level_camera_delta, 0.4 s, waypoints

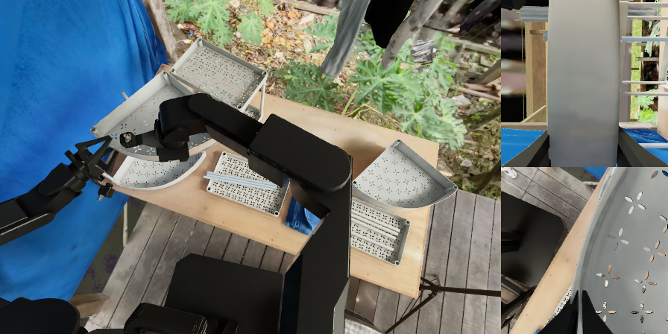R -211 655 265, -34 94 -8, -21 0 98, 3. L -365 663 300, 67 0 74, 0 100 0, 48. Camera 1026, -1 94 34, 100 1 0

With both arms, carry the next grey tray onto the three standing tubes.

R469500504500500501497 L467500501500498501457
